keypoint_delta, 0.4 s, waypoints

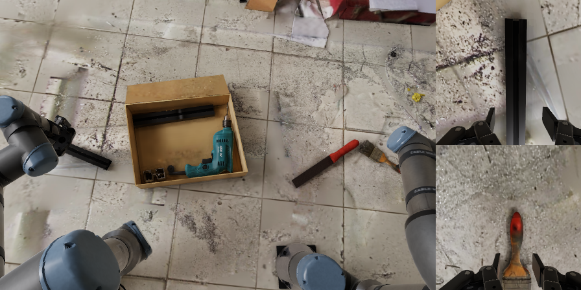R 723 1003 210, 0 100 0, -57 0 -82, 46. L -453 975 247, 0 100 0, -38 0 -92, 65. Camera 1069, 6 97 25, 100 -6 0

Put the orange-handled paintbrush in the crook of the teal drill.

R498549497497501496502500503 L500500500498500496502500504
